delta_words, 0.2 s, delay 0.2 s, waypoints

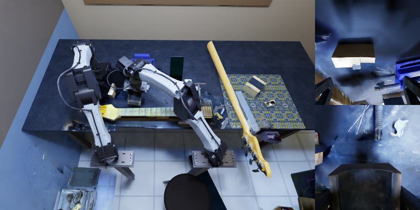R -112 766 522, -14 96 23, 99 15 -2, 69. L -273 771 592, 31 95 3, 19 -9 98, 94. Camera 873, 1 87 49, 100 -1 0

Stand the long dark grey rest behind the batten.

R right 15 down 14 away 1 tipaway 2 tipright 7 close 18 L left 8 down 25 near 15 tipnear 5 cw 2 tipleft 3 open 1
